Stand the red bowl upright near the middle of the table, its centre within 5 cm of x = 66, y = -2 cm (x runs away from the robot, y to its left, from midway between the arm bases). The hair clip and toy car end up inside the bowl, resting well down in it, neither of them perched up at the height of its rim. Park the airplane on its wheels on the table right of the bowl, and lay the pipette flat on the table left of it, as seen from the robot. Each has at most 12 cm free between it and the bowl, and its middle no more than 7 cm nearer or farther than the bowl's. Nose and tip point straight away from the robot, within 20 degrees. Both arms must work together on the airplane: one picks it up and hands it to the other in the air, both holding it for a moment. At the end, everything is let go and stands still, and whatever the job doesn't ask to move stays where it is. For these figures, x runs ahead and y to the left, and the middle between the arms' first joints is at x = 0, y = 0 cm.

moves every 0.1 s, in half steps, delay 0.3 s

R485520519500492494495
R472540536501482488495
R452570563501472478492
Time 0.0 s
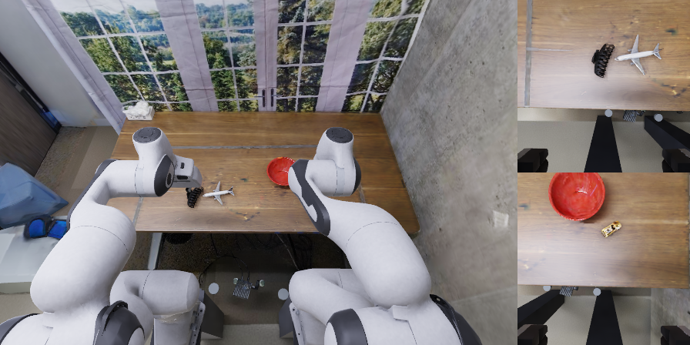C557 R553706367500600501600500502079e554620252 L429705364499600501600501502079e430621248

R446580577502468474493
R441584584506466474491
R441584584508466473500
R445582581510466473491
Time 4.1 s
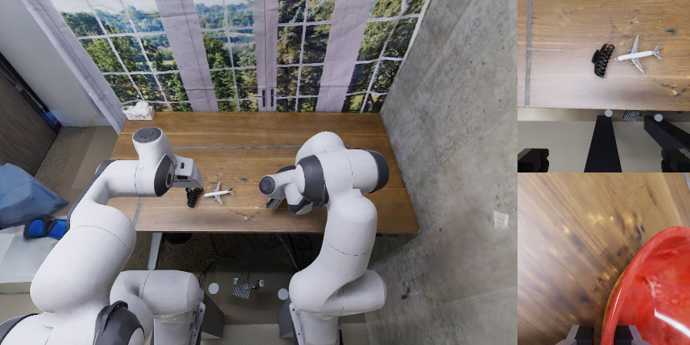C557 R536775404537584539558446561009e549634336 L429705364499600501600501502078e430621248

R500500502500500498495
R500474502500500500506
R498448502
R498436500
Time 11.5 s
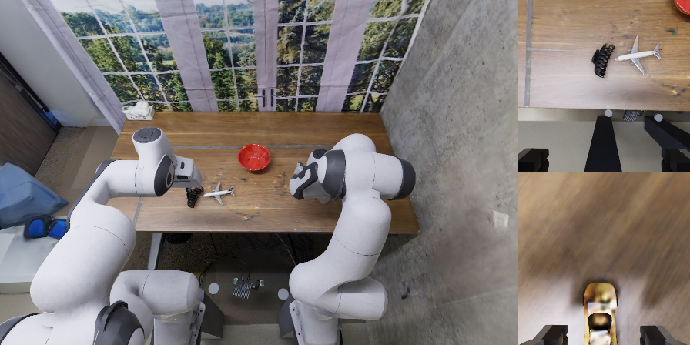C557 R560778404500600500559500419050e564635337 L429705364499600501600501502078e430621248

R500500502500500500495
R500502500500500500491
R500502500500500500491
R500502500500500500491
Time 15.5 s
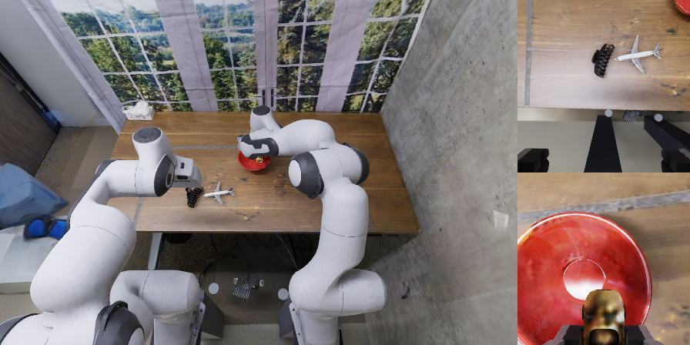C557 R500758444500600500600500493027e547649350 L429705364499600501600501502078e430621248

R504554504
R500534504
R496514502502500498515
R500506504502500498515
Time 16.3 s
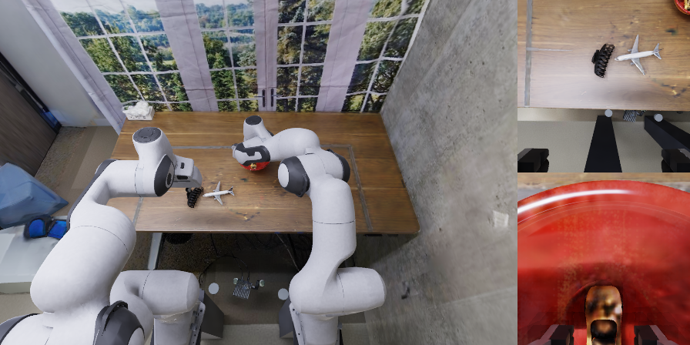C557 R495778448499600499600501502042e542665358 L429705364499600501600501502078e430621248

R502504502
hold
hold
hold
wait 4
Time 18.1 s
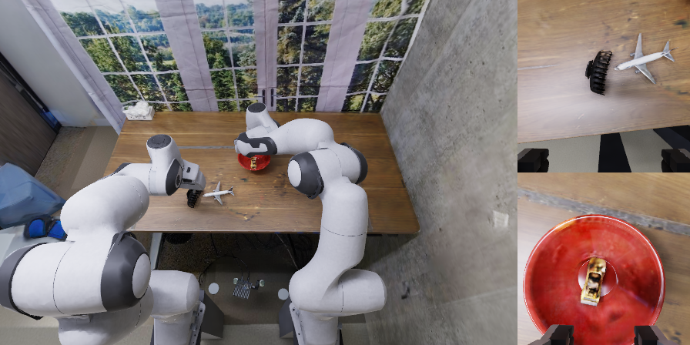C557 R501754441501600500595499530042e548646348 L428728378499600500599501487078e429615278

R565452414500428502500 L494598564500516500500
R561458418498432502500 L495570548500512500500
R562460422498434502500 L496550534500510500500
R545468439500450502500 L499518516
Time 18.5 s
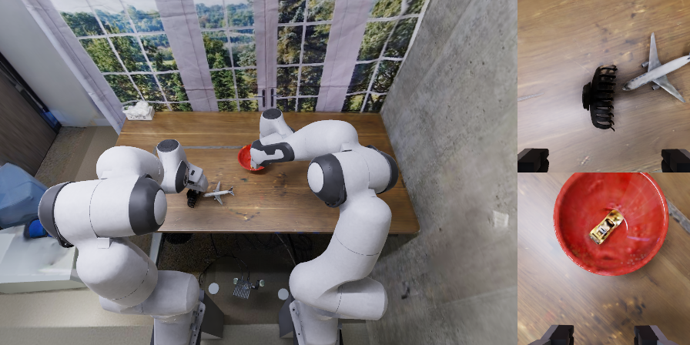C557 R515746425501600500566499575042e556632334 L426751392500600500596500473078e429618307

R531476454500466502500 L500504506
R511490477500482502500
R502498492
hold
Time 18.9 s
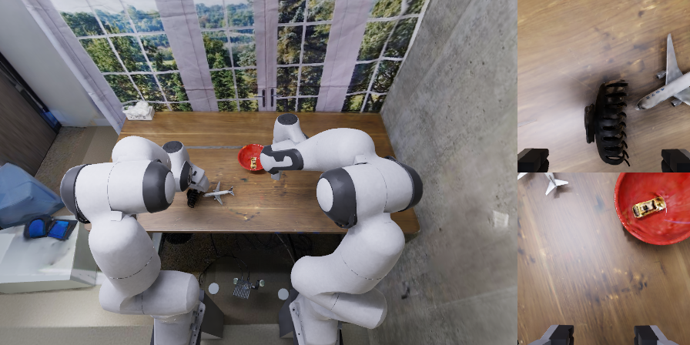C557 R526739412500600500529500596042e558622319 L425759398500600500595500468078e429624320

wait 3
L500532500
L500564500
L500590502
L500590506
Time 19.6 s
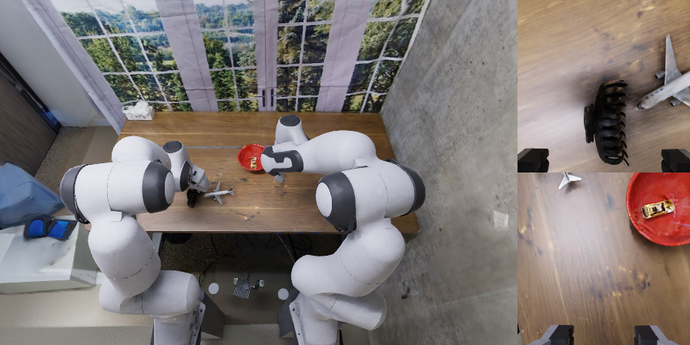C557 R527738410500600500524500597042e557621316 L425759398500600500595500468078e429624321

L500560506
L498540504
L498514502500500500495
L500504502500500500495
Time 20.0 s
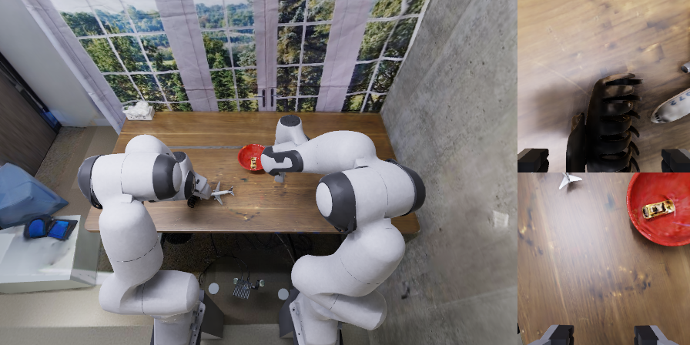C557 R527738410499600500524500597042e557621316 L425776397500600499595500468078e429631332

L500500502500500500491
L500500502500500500491
L500500502500500500491
L500500502500500500491
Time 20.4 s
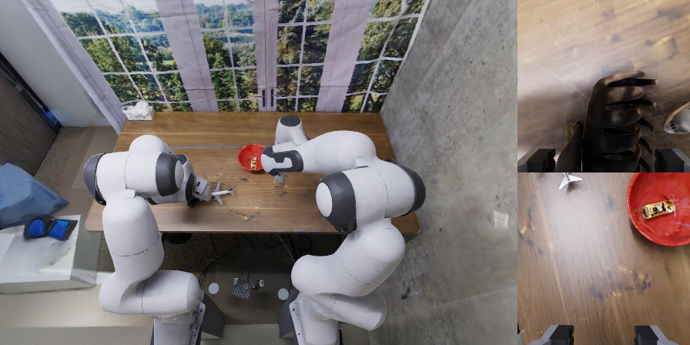C557 R527738410499600500524500597042e557621316 L425779397500600500595500468069e429634335

L500500502500500500491
L500500500500500500491
L500502500500500500491
L500502500500500500495
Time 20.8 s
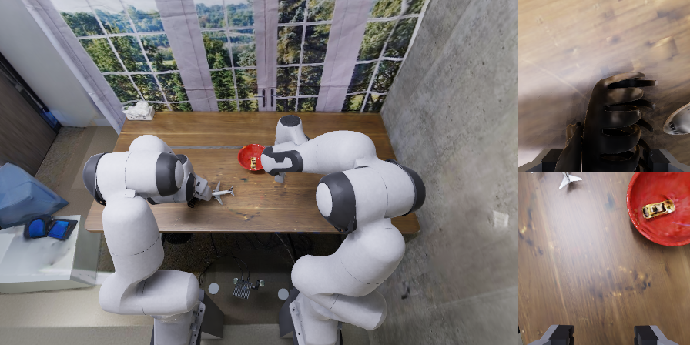C557 R527738410499600500524500597042e557621316 L425779397500600500595500468051e429634335

L500502500500500500495
L500474500500500500495
L500448500500500500506
L500436498
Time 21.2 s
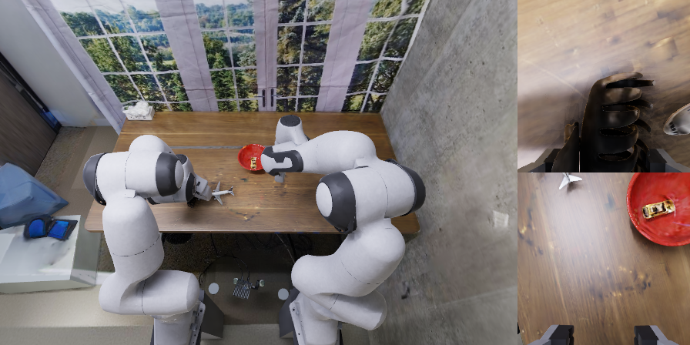C557 R527738410499600500524500597042e557621316 L425779398500600500595500468049e429634334

L500446496
L498480496
L500496498
hold
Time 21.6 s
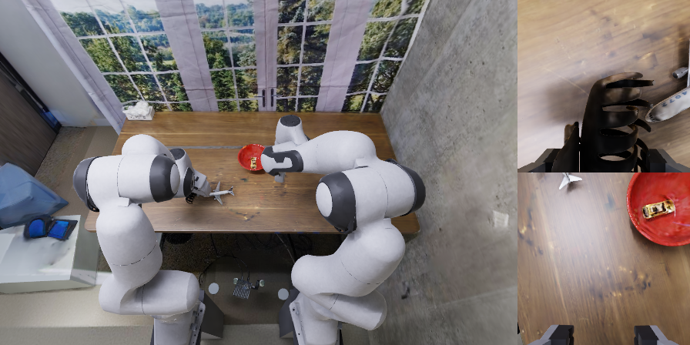C557 R527738410499600500524500597042e557621316 L425769398500600500595499468049e429629329

hold
hold
hold
L519482515500496500500
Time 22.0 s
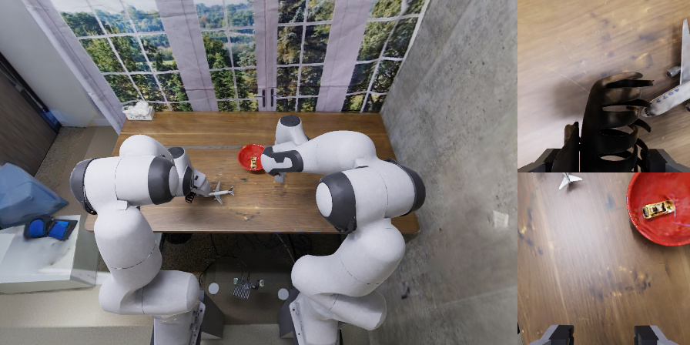C557 R527738410499600500524500597042e557621316 L425768398500600499595499468049e429628326

L540462530500494500500
L573440552500490500500
L590434563500488500500
L600458572498486500500
L605482576498484500500
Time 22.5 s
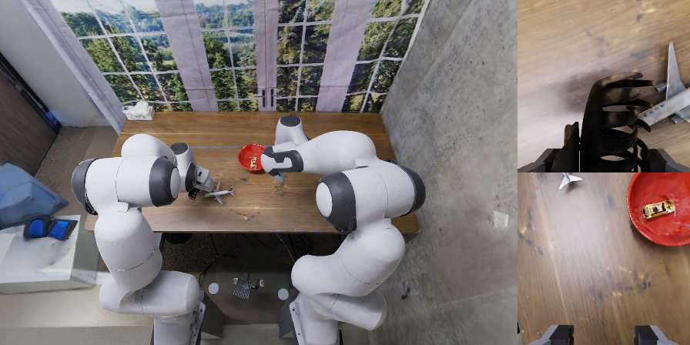C557 R527738410499600500524500597042e557621316 L431763402500600500596500471049e431627326

L605502580498484502500
L607504582498486502500
L605498582498486500500
L605498582500484500500
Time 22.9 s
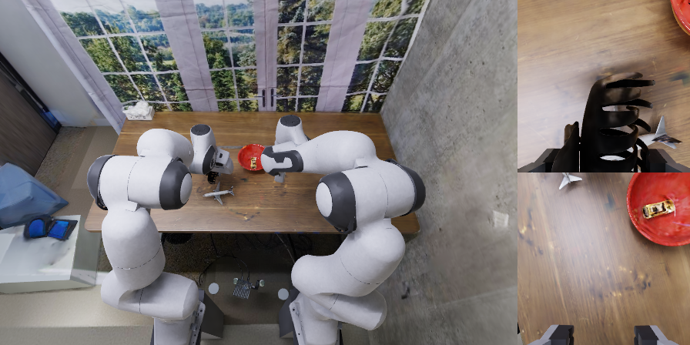C557 R527738410499600500524500597042e557621316 L452755416500600500598500481049e438629328

L605502580500484500500
L609500580498486500500
L597520576498486500500
L584540569498488500500
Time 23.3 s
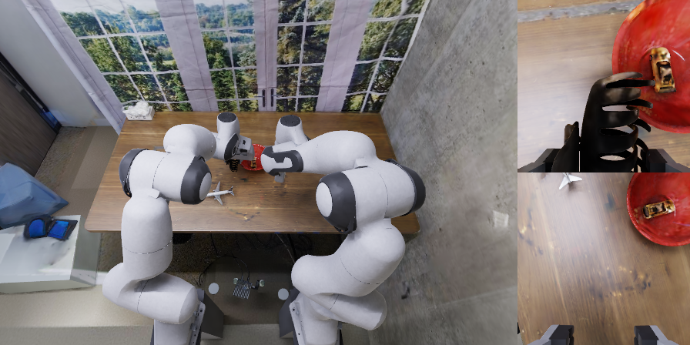C557 R527738410499600500524500597042e557621316 L474755433500600501600500492049e447640338

L544572537498494500500
L513580513
L492558500
L496534502
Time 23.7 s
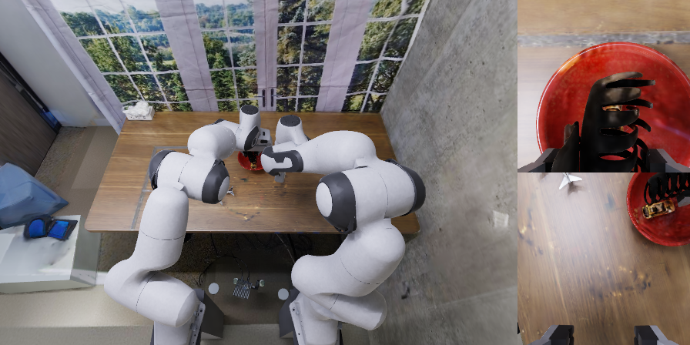C557 R527738410499600500524500597042e557621316 L493762446500600500600500501049e455654347

L504508502500500498518
L504500502500500498518
L502498502500500498513
hold
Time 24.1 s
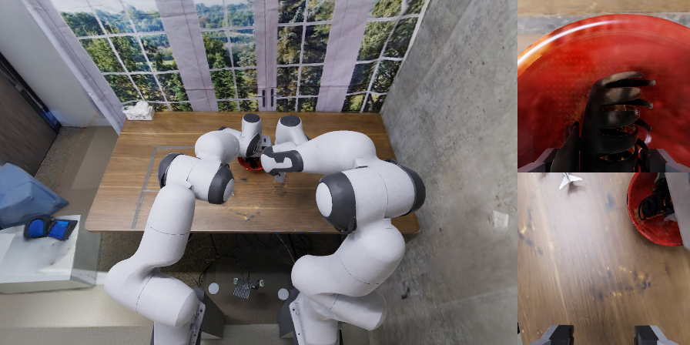C557 R527738410499600500524500597042e557621316 L493773447499600500600501501051e457662351

hold
hold
hold
hold
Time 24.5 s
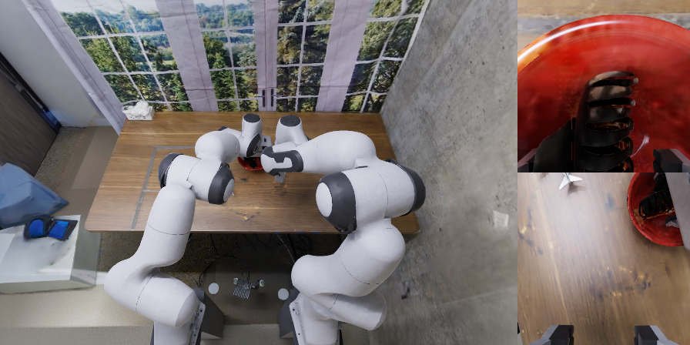C557 R527738410499600500524500597042e557621316 L494773447500600500600500502066e457663351

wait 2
L500470500
L500438500
L481412481494482500500
L460414460488462501500
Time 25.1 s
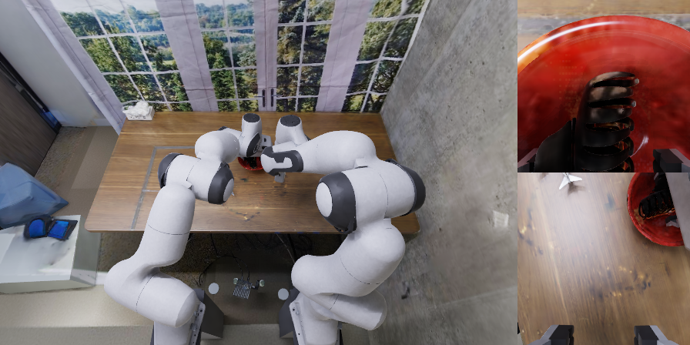C557 R527738410499600500524500597042e557621316 L494772447500600500600500501066e456661350

L438460440482446497495
L434494434480438495495
L430516430481434491500
L432508434483434491500
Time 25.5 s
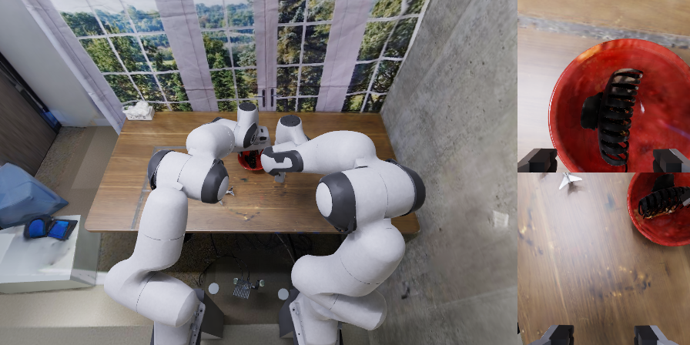C557 R527738410499600500524500597042e557621316 L489757443502600494598500521064e453651346

L434500432485434487496
L434502432485434485500
L434508432489434483495
L434506432489434483500
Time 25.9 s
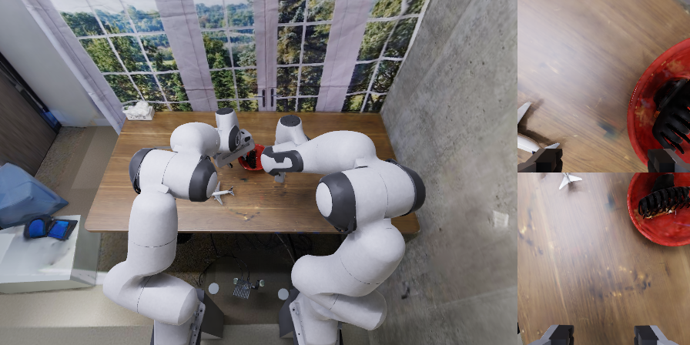C557 R527738410499600500524500597042e557621316 L475758429514598483576500564059e447642341

L436502434493434480500
L436502434495434480500
L436506436499436480495
L440506437501438480495
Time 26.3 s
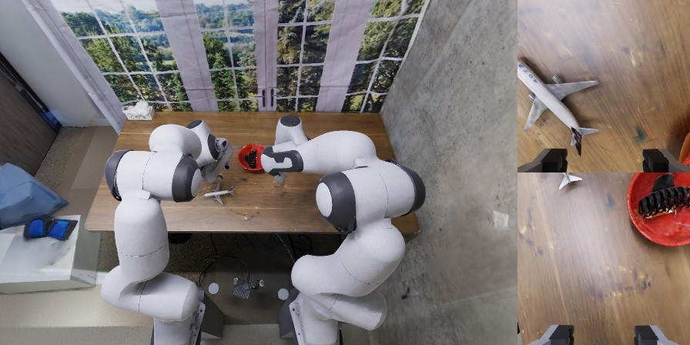C557 R527738410499600500524500597042e557621316 L461759416534593486536501593052e439634334

L457502454503454486495
L470502466503470490500
L491498486502486496500
L496500494
